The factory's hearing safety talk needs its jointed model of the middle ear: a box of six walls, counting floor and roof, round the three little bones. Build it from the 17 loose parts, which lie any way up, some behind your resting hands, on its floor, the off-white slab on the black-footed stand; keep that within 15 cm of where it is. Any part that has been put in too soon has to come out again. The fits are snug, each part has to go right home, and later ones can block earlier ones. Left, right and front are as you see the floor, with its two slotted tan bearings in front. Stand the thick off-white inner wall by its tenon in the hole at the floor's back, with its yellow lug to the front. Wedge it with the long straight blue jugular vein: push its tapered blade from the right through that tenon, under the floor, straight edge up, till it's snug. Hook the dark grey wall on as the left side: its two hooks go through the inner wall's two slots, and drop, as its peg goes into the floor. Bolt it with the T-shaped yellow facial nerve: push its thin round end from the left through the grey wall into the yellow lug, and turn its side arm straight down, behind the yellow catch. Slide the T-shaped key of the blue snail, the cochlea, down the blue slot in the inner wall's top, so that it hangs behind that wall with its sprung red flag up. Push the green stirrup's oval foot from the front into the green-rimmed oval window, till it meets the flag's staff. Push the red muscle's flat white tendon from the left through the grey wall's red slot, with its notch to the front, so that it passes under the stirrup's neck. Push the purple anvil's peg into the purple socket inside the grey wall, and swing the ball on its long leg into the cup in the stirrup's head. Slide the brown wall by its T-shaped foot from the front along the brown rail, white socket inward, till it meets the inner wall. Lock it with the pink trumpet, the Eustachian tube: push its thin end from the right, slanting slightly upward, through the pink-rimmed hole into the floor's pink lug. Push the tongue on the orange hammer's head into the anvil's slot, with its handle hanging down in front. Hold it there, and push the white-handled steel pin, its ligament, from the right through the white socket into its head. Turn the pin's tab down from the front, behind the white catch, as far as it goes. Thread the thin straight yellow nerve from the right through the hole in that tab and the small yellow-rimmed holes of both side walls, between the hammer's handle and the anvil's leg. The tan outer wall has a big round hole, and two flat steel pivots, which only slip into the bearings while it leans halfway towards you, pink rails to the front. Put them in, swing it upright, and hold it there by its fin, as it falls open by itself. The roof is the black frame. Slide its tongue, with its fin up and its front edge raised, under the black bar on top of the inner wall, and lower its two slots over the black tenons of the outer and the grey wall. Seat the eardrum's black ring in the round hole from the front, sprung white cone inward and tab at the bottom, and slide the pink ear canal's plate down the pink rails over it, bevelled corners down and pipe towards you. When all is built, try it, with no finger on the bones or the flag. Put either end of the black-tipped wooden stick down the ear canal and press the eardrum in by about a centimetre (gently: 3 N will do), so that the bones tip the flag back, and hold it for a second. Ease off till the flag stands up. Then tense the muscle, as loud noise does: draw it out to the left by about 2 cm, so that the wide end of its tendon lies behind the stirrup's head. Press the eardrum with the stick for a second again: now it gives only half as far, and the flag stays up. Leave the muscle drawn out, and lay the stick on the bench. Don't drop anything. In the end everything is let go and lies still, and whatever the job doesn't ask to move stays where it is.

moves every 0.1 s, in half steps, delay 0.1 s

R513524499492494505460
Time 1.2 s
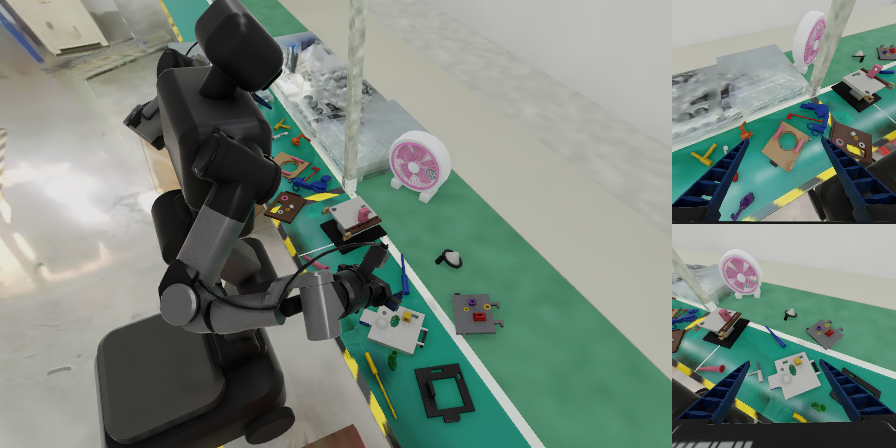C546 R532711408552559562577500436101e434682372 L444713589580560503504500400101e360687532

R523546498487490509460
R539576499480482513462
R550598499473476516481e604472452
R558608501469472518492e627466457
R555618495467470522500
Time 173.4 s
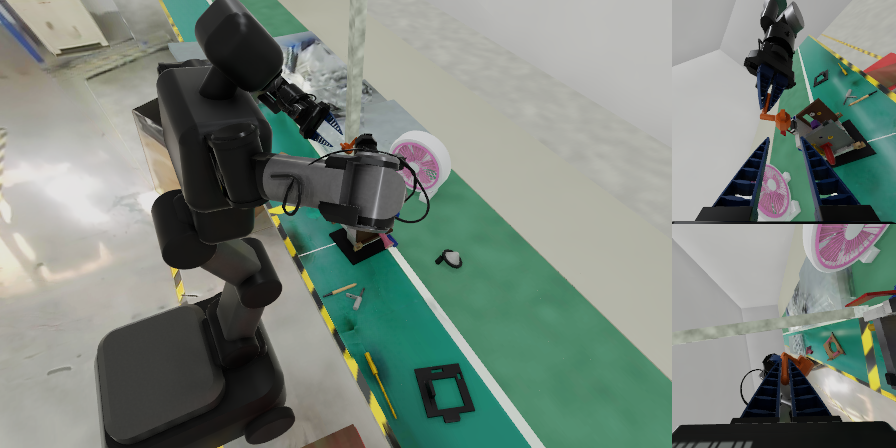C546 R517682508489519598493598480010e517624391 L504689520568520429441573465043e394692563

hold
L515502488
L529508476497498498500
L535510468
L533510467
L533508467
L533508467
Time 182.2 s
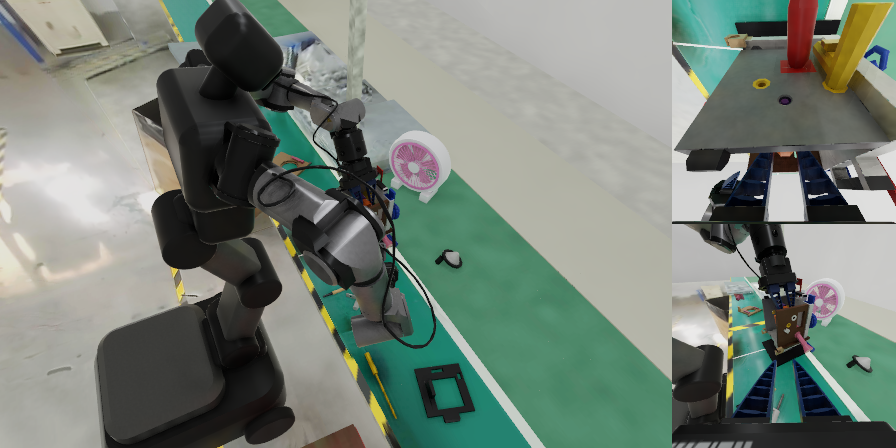C546 R525723437497534594600500503027e506637373 L528727486527588460585498553027e459669559

R494528484489518547513
R493532481487524558500
R495528482486528560500
R495526482485530557500
R495520485488534556500
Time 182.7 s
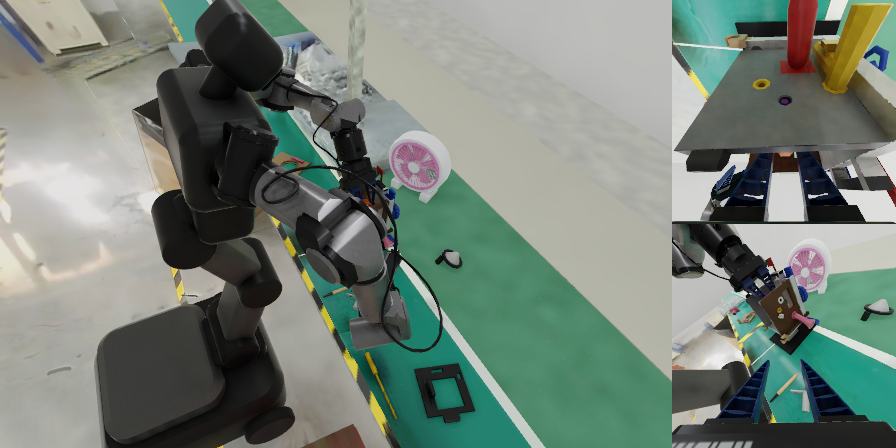C546 R524730433498542591587546481044e507637373 L528727486527588460585498553027e459669559

R495518485488538556500
R496518483489540555500
R497518482493540552500
R497518482496542552500
R496518481496544552500
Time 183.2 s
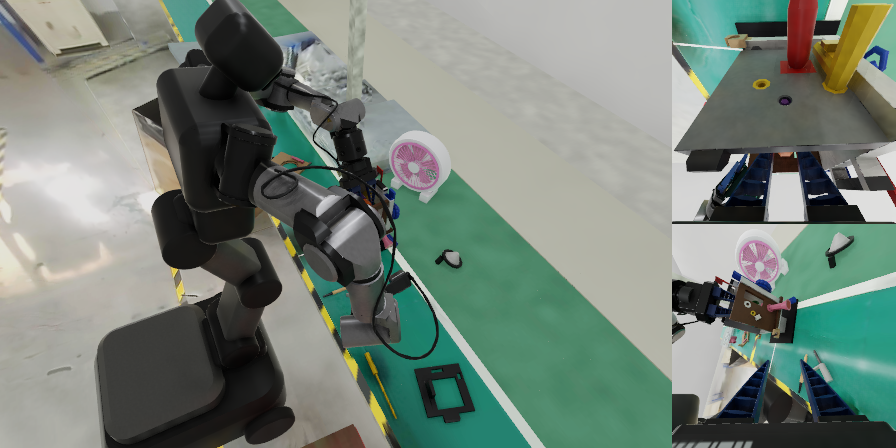C546 R523735429506550586542577452044e506635373 L528727486527588460585498553027e459669559

R495518482496546552500
R498518480497548550500
R496516481499550547500
R495518478499550547500
R492520479501550548500
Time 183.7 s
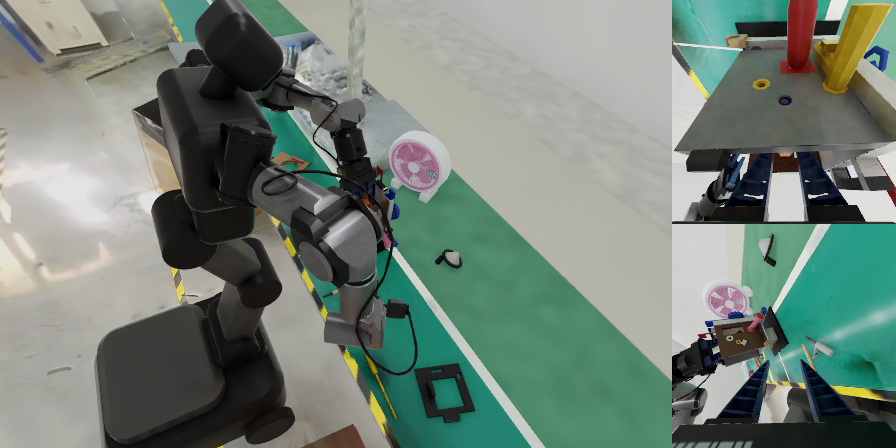C546 R523740424517557580480582446044e504634371 L528727486527588460585498553027e459669559

R492520479502552546500
R490520479504552545500
R488520478504552545500
R487522480504552545500e488500490
R486520481504552545500
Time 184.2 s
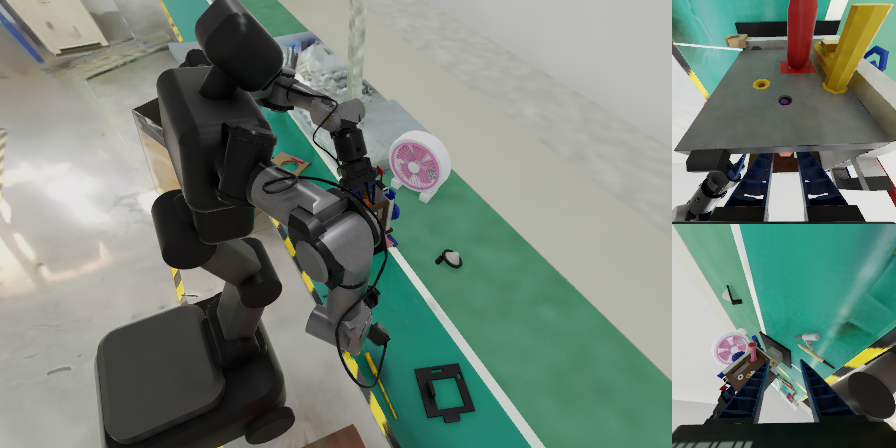C546 R522745419528565571428563471044e503634370 L528727486527588460585498553027e459669559

R484520485507552545500
R482520487507552545500
R475524487507550549500
R473522490508548550500
R478528498508542548500
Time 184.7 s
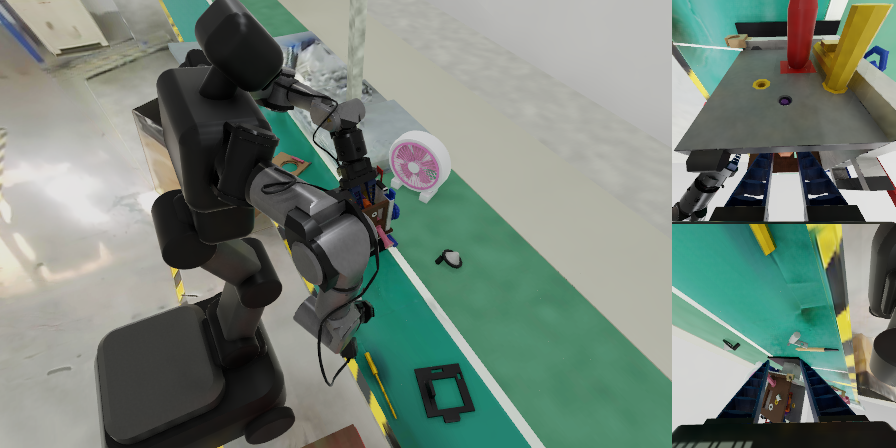C546 R517751415530573561405525516044e502635369 L528727486527588460585498553027e459669559

R478534505507538545500
R493542522504522527500
R504548531501506510500
R504530524
R500510507
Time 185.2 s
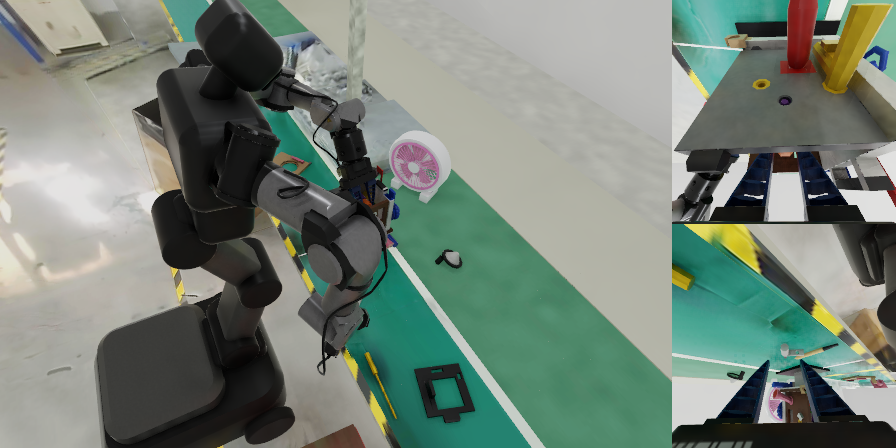C546 R515760419523577559407500537044e507640374 L528727486527588460585498553027e459669559

hold
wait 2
R505510510498500499500
R512522522496498500500
R511524528
R508522524
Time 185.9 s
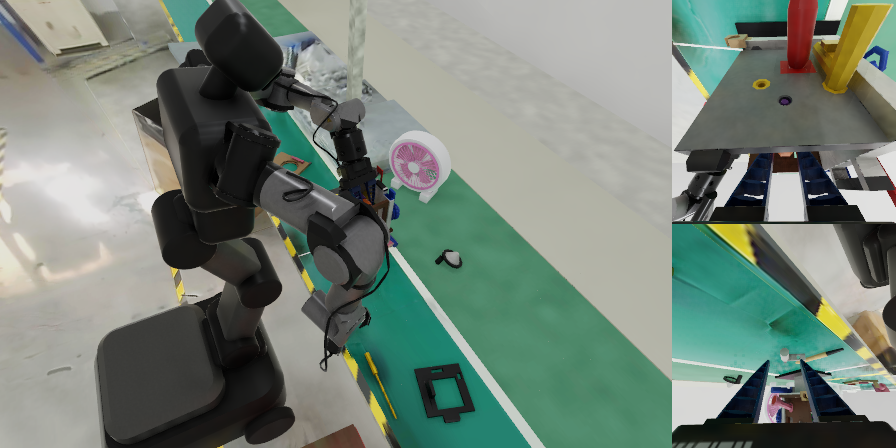C546 R517763422523578558407500537044e509644377 L528727486527588460585498553027e459669559

R504524519
R505524518
R505524518
R505524518
R502514511500500500460
